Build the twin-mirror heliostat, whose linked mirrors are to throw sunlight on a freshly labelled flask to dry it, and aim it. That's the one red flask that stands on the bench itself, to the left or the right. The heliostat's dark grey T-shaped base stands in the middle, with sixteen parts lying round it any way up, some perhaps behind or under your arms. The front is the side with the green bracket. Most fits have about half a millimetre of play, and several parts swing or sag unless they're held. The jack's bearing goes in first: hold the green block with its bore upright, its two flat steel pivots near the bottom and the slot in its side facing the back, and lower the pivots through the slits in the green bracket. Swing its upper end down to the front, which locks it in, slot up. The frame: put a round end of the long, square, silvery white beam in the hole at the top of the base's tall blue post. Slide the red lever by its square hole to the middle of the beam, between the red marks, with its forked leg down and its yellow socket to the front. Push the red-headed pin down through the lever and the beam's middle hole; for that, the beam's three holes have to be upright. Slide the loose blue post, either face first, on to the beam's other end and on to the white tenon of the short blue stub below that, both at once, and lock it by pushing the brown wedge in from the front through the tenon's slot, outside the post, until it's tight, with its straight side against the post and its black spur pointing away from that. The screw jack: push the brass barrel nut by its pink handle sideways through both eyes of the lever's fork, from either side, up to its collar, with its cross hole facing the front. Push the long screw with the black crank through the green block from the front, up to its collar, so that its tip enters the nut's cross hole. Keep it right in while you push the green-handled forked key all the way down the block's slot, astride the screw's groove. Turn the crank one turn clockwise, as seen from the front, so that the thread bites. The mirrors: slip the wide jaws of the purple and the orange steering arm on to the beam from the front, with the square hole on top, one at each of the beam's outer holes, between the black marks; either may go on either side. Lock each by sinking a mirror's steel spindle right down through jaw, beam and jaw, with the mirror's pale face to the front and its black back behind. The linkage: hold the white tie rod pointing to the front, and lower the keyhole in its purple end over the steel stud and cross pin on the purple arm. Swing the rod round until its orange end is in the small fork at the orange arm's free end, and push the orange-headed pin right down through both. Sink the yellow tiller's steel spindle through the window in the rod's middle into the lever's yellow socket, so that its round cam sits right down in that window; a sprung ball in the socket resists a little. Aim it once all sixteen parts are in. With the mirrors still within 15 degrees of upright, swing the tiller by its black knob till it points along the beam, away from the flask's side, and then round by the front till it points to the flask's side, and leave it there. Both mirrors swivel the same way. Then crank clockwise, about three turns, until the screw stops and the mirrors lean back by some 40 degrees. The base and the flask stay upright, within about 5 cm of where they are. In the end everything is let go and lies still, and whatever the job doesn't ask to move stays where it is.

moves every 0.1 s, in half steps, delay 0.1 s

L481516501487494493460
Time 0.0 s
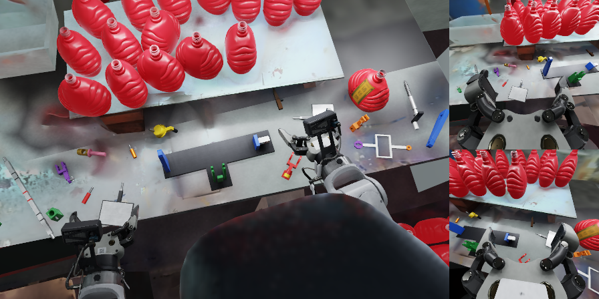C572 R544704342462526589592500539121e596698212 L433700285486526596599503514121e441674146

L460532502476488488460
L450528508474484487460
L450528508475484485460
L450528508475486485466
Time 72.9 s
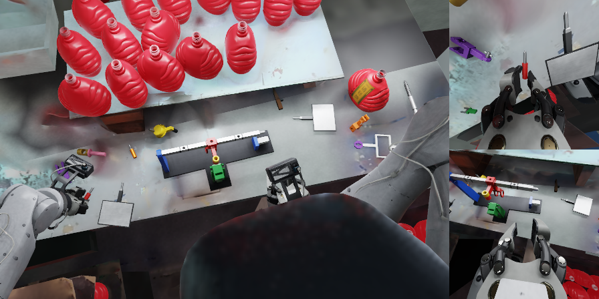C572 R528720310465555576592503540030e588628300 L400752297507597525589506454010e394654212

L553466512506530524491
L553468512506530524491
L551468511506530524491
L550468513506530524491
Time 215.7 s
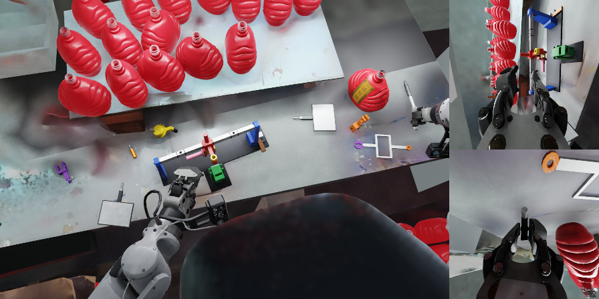C572 R644751361498594533400499497017e623669267 L481707306531539587517588455024e417683185

R511488428
R512504416498498499490
R510502447
R497500450498498499490e521496452
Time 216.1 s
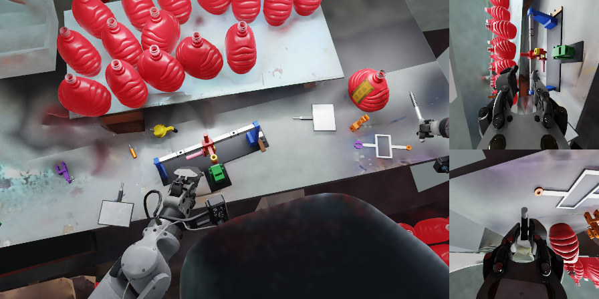C572 R645747349496594534400498496017e634666252 L481707306531539587517588455024e417683185

R475498444500498506490e520498439
R467504429500496508490
R484506452
R473502462499498504490
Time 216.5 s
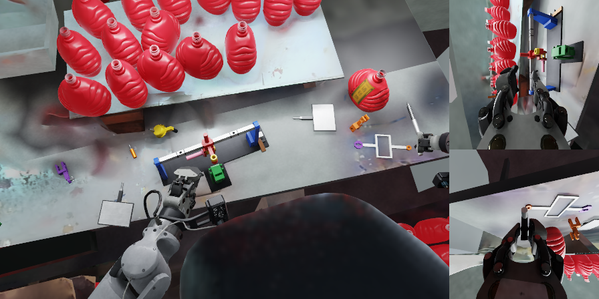C572 R641747339492594534400494494017e637666241 L481707306531539587517588455024e417683185

R451498464502498507490e493522455
R438502455501496511490e488532445
R459504468500498508490
R462502471500498506490
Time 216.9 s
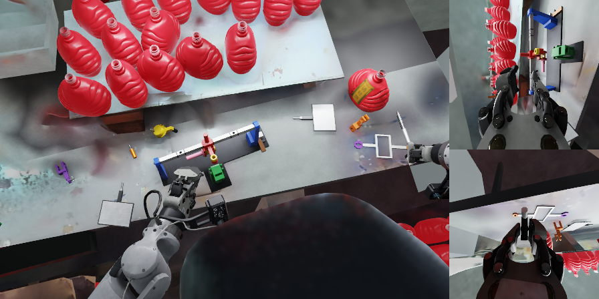C572 R632747332487593534401489492017e637668233 L481707306531539587517588455025e417683185

R450498464500498508490
R438500455499496512490
R461502469500498508490e482524466
R462502471500498506490e478528465
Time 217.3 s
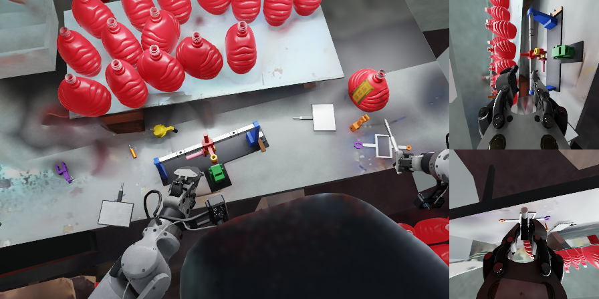C572 R623747325481592534402484490017e636670226 L481707306531539587517588455025e417683185

R445498467502498509490
R435498458503496511490
R460502471500498508490
R462502471500498508490
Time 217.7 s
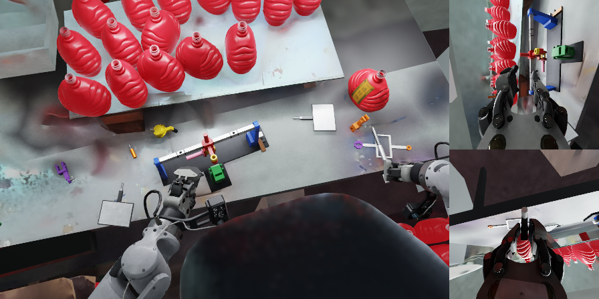C572 R613747318475591534403478488017e632674219 L481707306531539587517588455025e417683185

R449498466502498509490
R438500455501496511490e475516454
R460500471500498506490e479514470
R460498473500498508490
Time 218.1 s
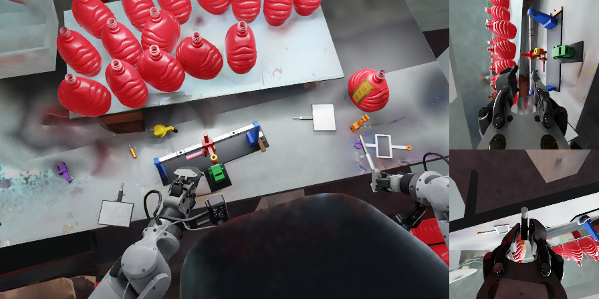C572 R603747312469589534405472486017e630675213 L481707306531539587517588455025e417683185

R449498466502498509490
R437500456501496511490
R459502468498498506490
R460500471500498506490
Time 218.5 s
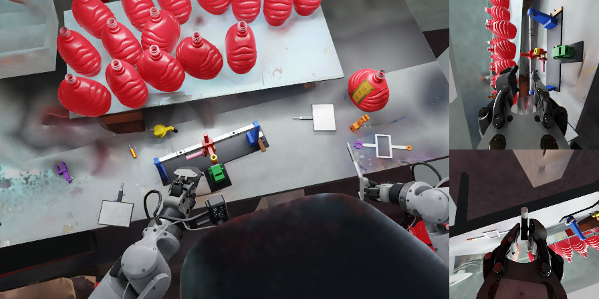C572 R594747306463587534407467484017e626676207 L481707306531539587517588455025e417683185

R448500463502498509490
R436502452499496512490
R459502468498496508490
R458500470500498508490e478506474
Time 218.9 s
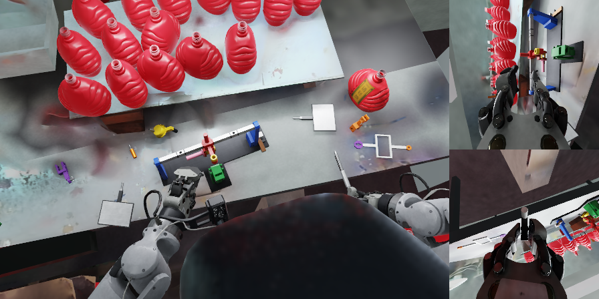C572 R584747299458584534409462483017e624676201 L481707306531539587517588455025e417683185

R445498465502498509490e472506466
R433498455501496513490
R456498470500496508490
R458500470500498506490
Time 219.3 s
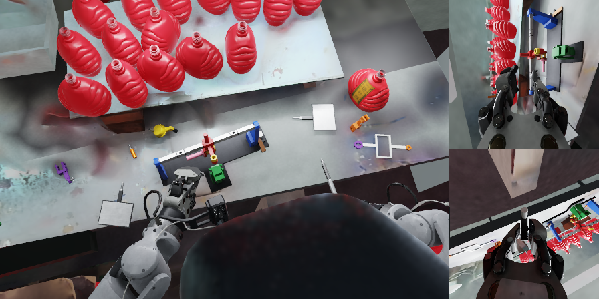C572 R575746293452581533412456480017e620677196 L481707306531539587517588455025e417683185

R448500463502498509490
R434500454499496512490
R459500468498496508490
R458498470500498508490
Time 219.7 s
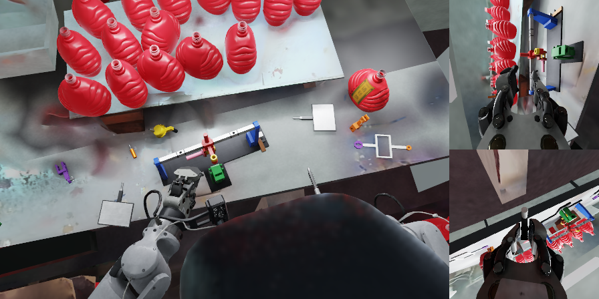C572 R565746286447578533415452479017e617676191 L481707306531539587517588455025e417683185

R447498465502498509490
R434498454501496513490
R458498470500496508490
R458498472500498506490e478500482
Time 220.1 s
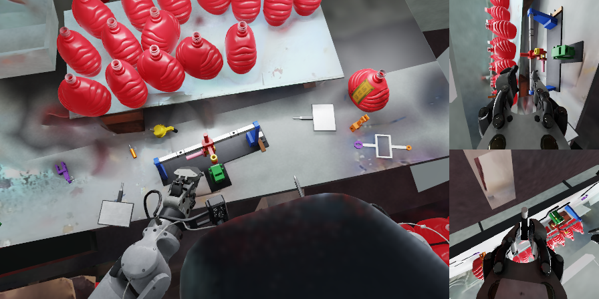C572 R555746280442575532419447477017e614675187 L481707306531539587517588455025e417683185

R442498470502496509490e472502480
R425496462498496514490
R456498478500498508490
R453496483500498508490
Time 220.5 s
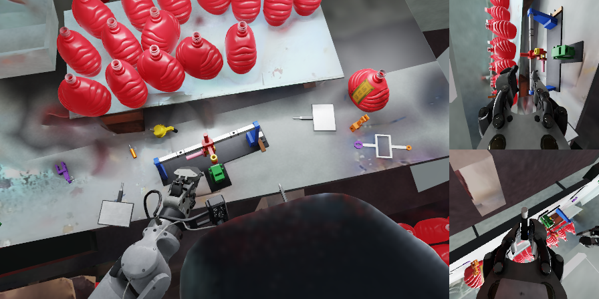C572 R545746274437571531422442475017e610675184 L481707306531539587517588455025e417683185

R438498484501496511490
R424496484501496513490
R451498491500498506490
R449496497500498508490
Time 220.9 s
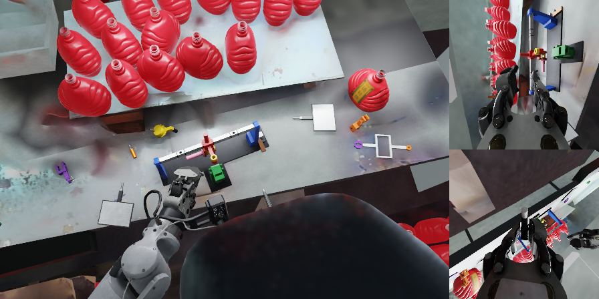C572 R534746271432567530427438473017e606677183 L481707306531539587517588455025e417683185

R435496502501498511490
R423496502503498513490
R450496501502498509490
R456498503500498506490
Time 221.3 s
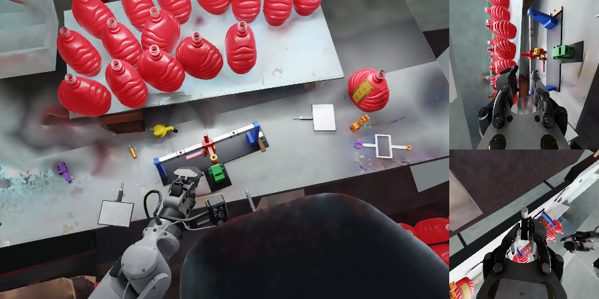C572 R522746271428562529431433471017e602681185 L481707306531539587517588455025e417683185

R453498504500498506490
R451496504500498506490
R462496504502498507490
R468496504503498505490
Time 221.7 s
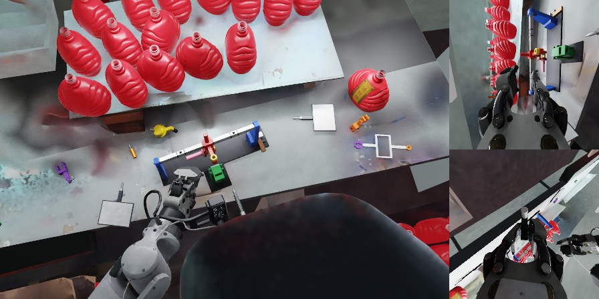C572 R514746271425560528434431470017e598684187 L481707306531539587517588455025e417683185

R475498508
R482496512
R486496513499500502490
R486498513
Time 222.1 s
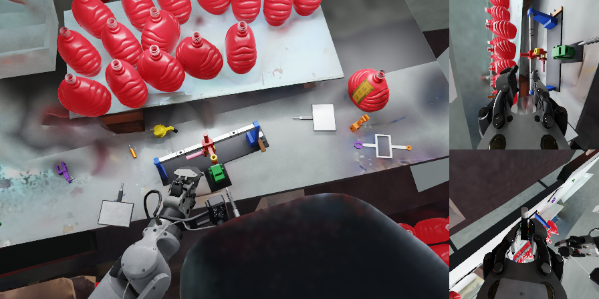C572 R510745272424558528435430469017e596686188 L481707306531539587517588455025e417683185

R486496513
R486496513
R490498508
R495498503
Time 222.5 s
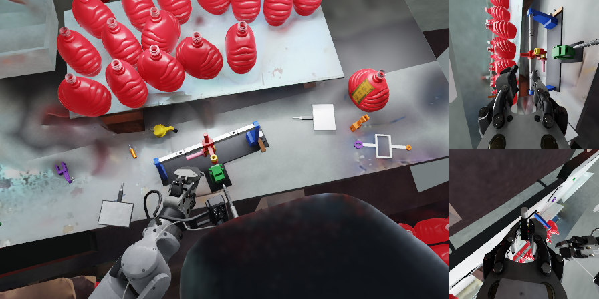C572 R508745275423558528436430469017e595688190 L481707306531539587517588455025e417683185

hold
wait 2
R495496505
R491494510
R493492513
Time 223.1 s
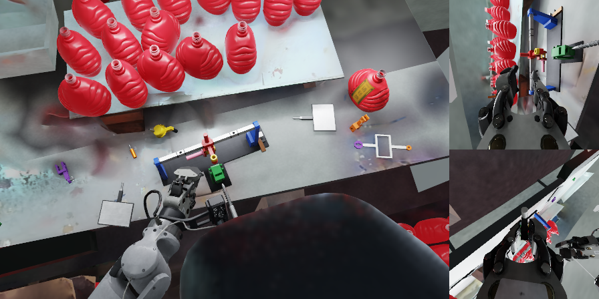C572 R507745275423558528436430469017e594689191 L481707306531539587517588455025e417683185

R494494513
R494496513
R494498513
R494498513
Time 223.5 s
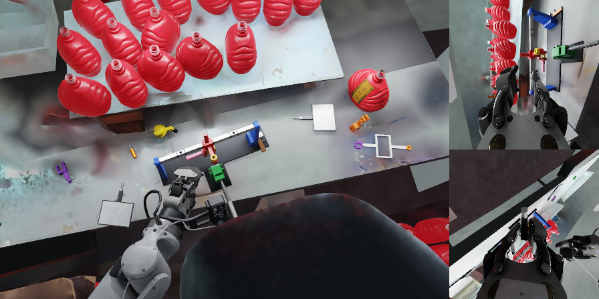C572 R506744277423558528436430469017e593690193 L481707306531539587517588455025e417683185

R493496513
R493496513
R493496511
R494498513
